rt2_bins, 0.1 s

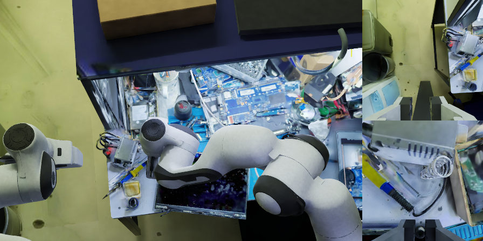R 428 103 46, 4 3 -100, 98 -18 3, 10. L 335 394 303, 0 3 -100, 0 -100 -3, 19. Camera 10 44 1548, 33 -2 -94, -7 -100 0

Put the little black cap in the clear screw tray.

0 134 114 141 135 121 117 232 128 128 128 128 128 128 189
